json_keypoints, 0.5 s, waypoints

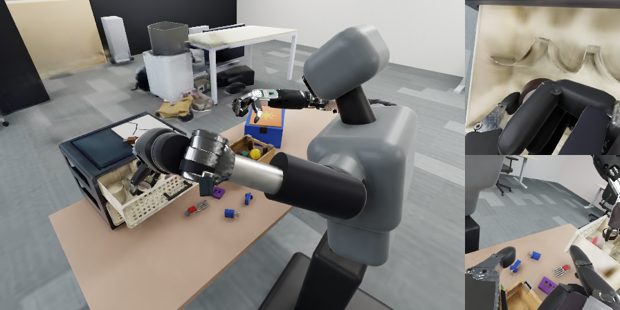R 385 -52 265, -52 82 -25, 74 58 34, 62, tips 23 2 163, 10 77 151, -2 34 79, -16 33 80, -26 24 71. L 462 362 178, 28 37 -89, 14 -93 -34, 52, tips -23 7 164, -11 71 149, 2 34 81, 17 33 81, 27 23 72. Camera -56 613 679, 49 -64 -59, -80 -61 0
{"right": {"points": [447.5, -149.7, 295.0, 354.9, -75.1, 250.8, 415.7, -28.0, 279.0], "thumb": [22.5, 2.1, 163.3], "index": [9.9, 76.7, 151.2], "middle": [-1.9, 34.0, 79.4], "ring": [-16.1, 33.3, 79.9], "little": [-25.7, 24.3, 71.3]}, "left": {"points": [428.1, 317.8, 284.4, 467.2, 328.4, 165.8, 457.1, 395.3, 190.3], "thumb": [-23.0, 6.8, 164.1], "index": [-10.7, 70.7, 149.3], "middle": [1.6, 33.9, 81.0], "ring": [17.0, 32.6, 80.6], "little": [26.6, 23.3, 71.8]}}

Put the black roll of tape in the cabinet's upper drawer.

{"right": {"points": [447.1, -149.2, 295.2, 352.0, -76.7, 249.8, 417.8, -25.6, 280.3], "thumb": [22.6, 2.8, 163.3], "index": [9.9, 76.4, 151.2]}, "left": {"points": [428.3, 318.4, 276.3, 463.3, 353.5, 166.5, 460.5, 372.1, 173.4], "thumb": [-22.9, 6.6, 164.1], "index": [-10.6, 70.5, 149.3]}}
